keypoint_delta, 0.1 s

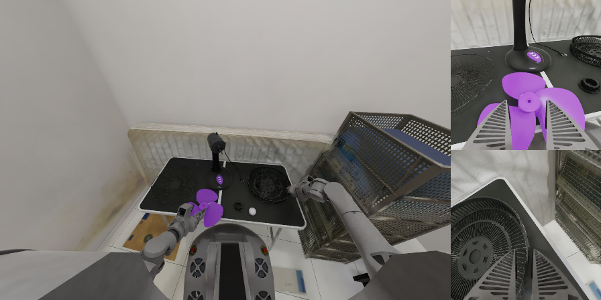R 434 765 498, 7 86 51, 79 26 -56, 29. L -153 726 371, 23 60 77, 96 1 -29, 69. Base. Camera 811, 0 62 78, 100 0 0

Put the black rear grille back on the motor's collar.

R500503502504501497497499502 L500500500504500499496500502 B500500500
